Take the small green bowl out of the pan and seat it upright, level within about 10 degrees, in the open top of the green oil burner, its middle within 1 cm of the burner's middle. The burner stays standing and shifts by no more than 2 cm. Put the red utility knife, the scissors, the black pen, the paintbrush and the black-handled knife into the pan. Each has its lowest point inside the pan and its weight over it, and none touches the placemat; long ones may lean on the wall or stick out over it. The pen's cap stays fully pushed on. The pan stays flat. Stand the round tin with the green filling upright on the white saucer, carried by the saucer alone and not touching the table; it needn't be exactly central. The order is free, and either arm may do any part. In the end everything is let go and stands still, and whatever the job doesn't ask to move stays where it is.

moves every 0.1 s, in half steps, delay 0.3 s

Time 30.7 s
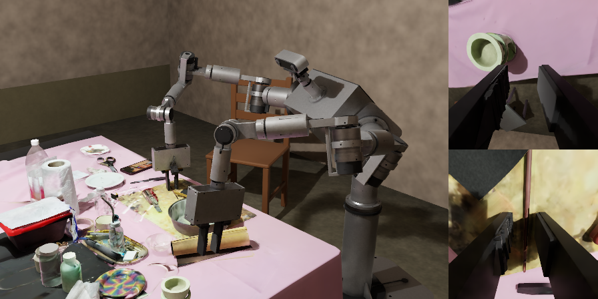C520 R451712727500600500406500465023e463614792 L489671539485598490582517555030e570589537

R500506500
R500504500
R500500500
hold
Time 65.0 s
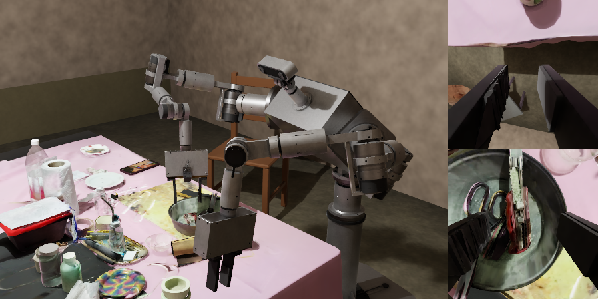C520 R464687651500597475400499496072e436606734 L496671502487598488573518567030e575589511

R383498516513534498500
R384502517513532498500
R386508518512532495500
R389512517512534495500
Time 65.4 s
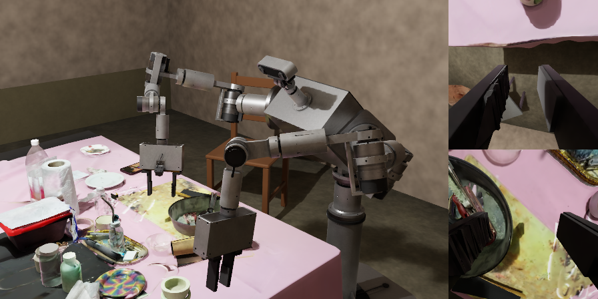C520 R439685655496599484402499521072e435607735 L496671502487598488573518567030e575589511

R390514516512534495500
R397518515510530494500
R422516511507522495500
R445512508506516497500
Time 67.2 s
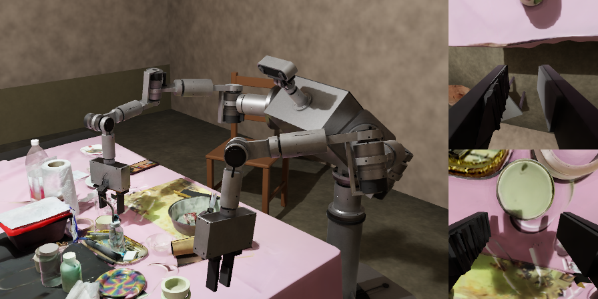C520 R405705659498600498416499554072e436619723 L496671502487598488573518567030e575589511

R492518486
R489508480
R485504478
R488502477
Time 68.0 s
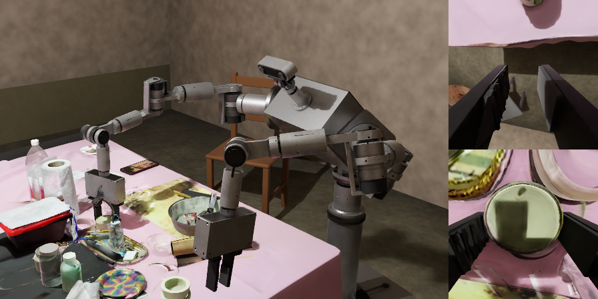C520 R401710653498600498416499554072e439624715 L496671502487598488573518567030e575589511

R500500500501500498484
R500500500501500498484
R501500498500500500487
R500500500500500500487
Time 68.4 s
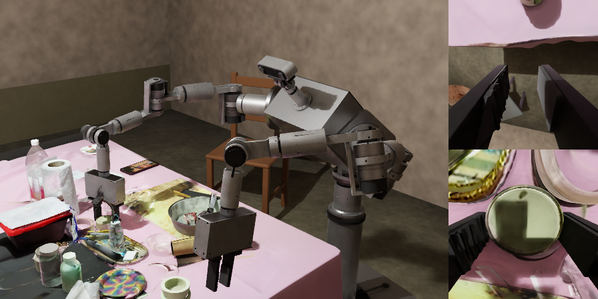C520 R400710654499600498416500554070e439625714 L496671502487598488573518567030e575589511

R500500500500500500487
hold
hold
hold
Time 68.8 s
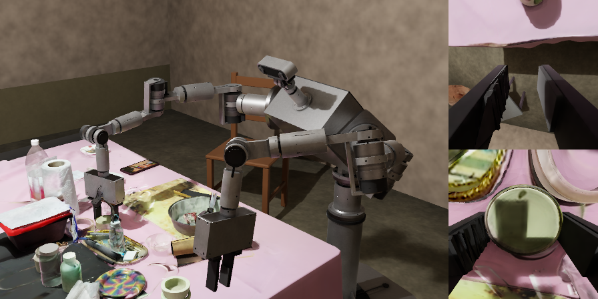C520 R400710654498600499416499554069e439624714 L496671502487598488573518567030e575589511

hold
R499480502
R499460502
R497426505
R498402512
R491394532
R488394550
R482418572
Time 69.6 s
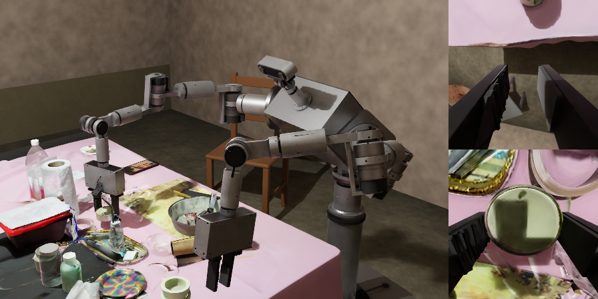C520 R401693656499600499415500553069e438617718 L496671502487598488573518567030e576589511

R478446591499502502490
R478474607
R478494616500504500490
R475510621
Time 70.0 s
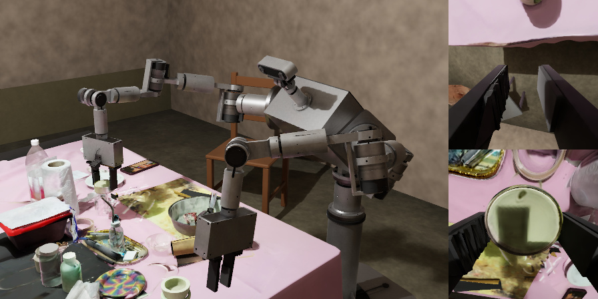C520 R398679671499600499416499554069e436610731 L496671502487598488572518567030e576589511

R478520616
R479532614
R480538613
R481540611498504499490
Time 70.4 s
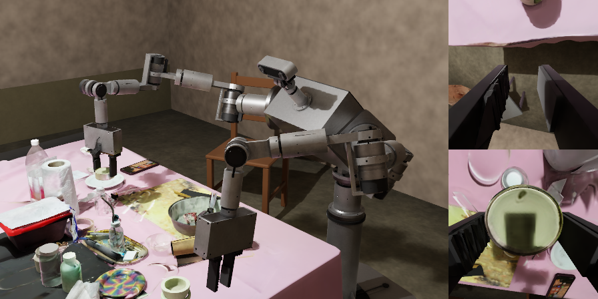C520 R393681696499600499416499555069e434610754 L496671502487598488572518567030e576589511

R481542611
R481542606
R483540603
R487530580
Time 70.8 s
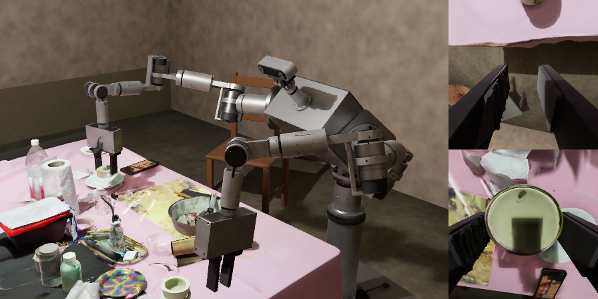C520 R389690720499600499417500556069e436616773 L496671502487598488572518567030e576589511

R491520557500504500490
R496510528
R499502506
hold
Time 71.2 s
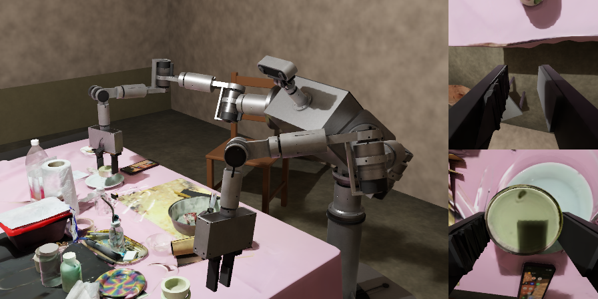C520 R386697739499600499418500557069e440621784 L495671502487598488573518566030e575589512

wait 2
R488516509
R476532519499498502490
R480542519
R486548517
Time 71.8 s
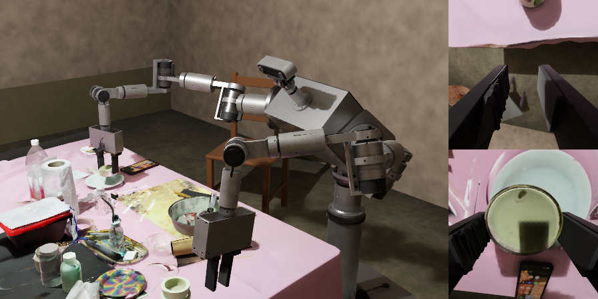C520 R385698740499600498418500557069e440622786 L495671502487598488573518566030e575589512

R492540509
R503528504
R502512501
hold
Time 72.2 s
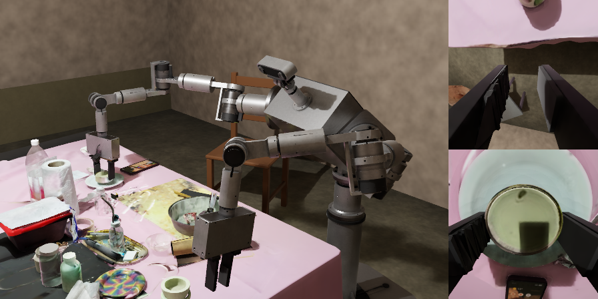C520 R381708744498600499418499557069e439623785 L495671502487598488573518566030e575589512

hold
hold
R500500500500500500514
hold
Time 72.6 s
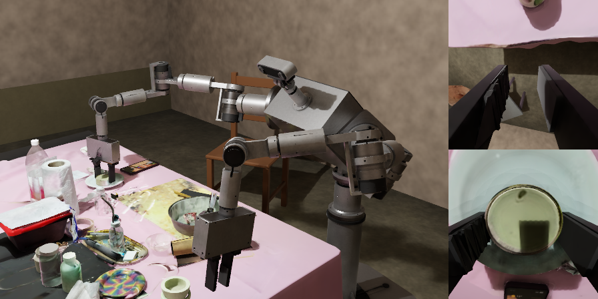C520 R381709743498600499418499557069e439623784 L495671502487598488573518566030e575589512

R502482501
R502466501
R507444499
R517426498
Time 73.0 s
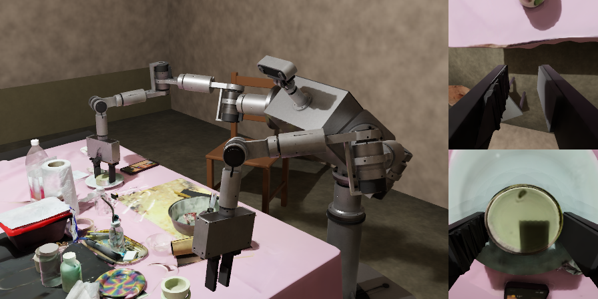C520 R382708744499600499417500556073e440623785 L495671502487598488573518566030e575589512

R539432497
R561444498
R555464501
R544478500
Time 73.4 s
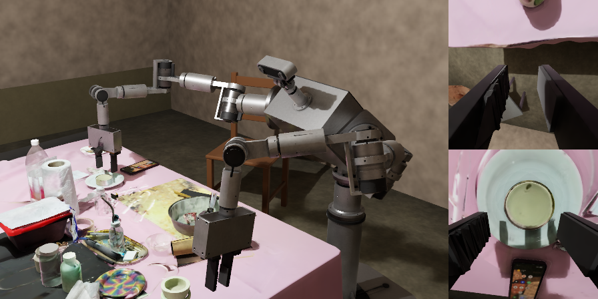C520 R389693743499600499418500557073e442623789 L495671502487598488573518566030e575589512

R523490499
R503496499
hold
hold
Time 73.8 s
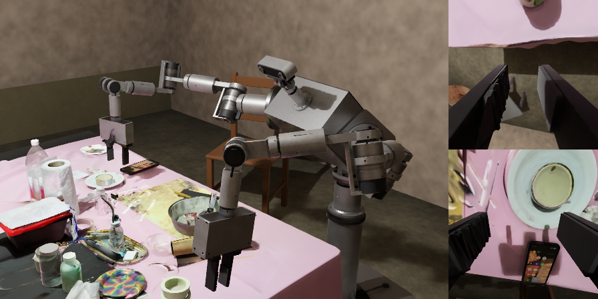C520 R397689744499600499417500556073e445625794 L495671502487598488573518566030e575589512

hold
hold
hold
hold
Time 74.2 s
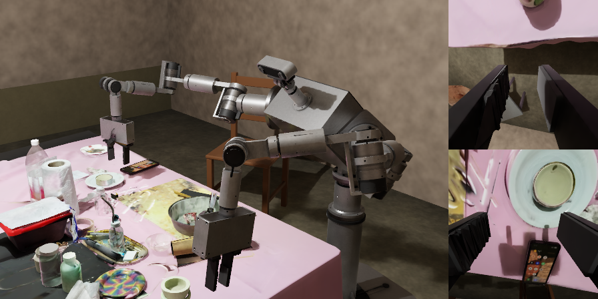C520 R397689744499600499417500556073e445626795 L495671502487598488573518566030e575589512

hold
hold
hold
hold
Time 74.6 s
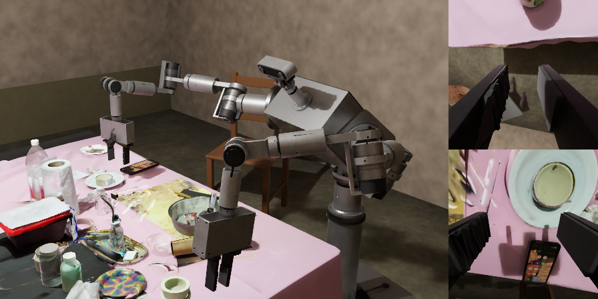C520 R397689744499600499417500556073e445626795 L495671502487598488573518566030e575589512

hold
hold
hold
hold
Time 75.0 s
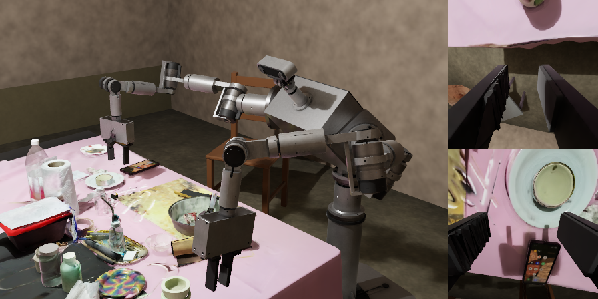C520 R397689744499600499417500556073e445626795 L495671502487598488573518566030e575589512

done
